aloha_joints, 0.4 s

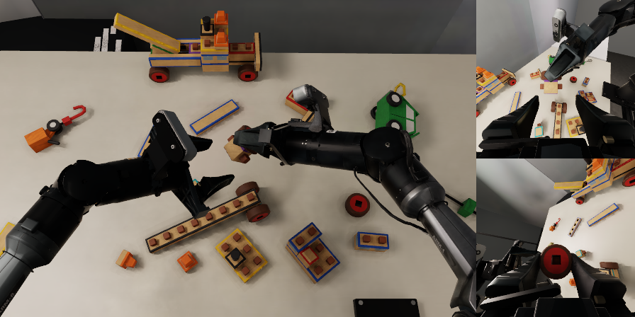R joints 19 91 -63 77 48 -32, 334 -22 257, 32 84 -44, 25 -52 -82, 51. L joints -17 77 -58 -61 39 73, 288 37 267, 41 -76 -50, -87 -49 3, 68. Camera 9 5 865, 43 -1 -90, 0 -100 1
[-0.299, 1.346, -1.005, -1.060, 0.679, 1.266, 0.68, 0.323, 1.584, -1.094, 1.340, 0.832, -0.550, 0.51]

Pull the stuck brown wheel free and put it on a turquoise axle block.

[-0.297, 1.353, -1.013, -1.083, 0.674, 1.278, 0.69, 0.325, 1.561, -1.075, 1.359, 0.862, -0.505, 0.39]
